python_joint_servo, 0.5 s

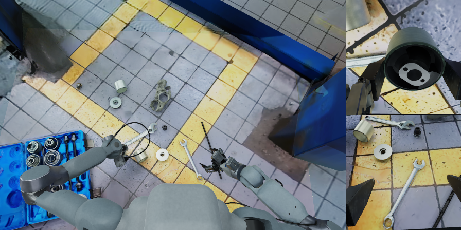R joints -85 24 5 118 32 -17 -14, 309 -147 243, 41 58 -70, 82 -57 0, 91. L joints 22 -29 57 -96 51 -9 50, 346 322 93, 13 6 -99, -44 90 -1, 61. Camera 67 28 1577, 33 0 -94, 3 -100 1
right.servo_j([-1.477, 0.416, 0.093, 2.068, 0.562, -0.290, -0.246])
right.gripper.move(0.091)
left.servo_j([0.391, -0.512, 1.001, -1.667, 0.897, -0.150, 0.878])
left.gripper.move(0.061)

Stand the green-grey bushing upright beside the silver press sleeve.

right.gripper.move(0.092)
left.servo_j([0.443, -0.583, 1.025, -1.513, 0.931, -0.140, 0.788])
left.gripper.move(0.020)
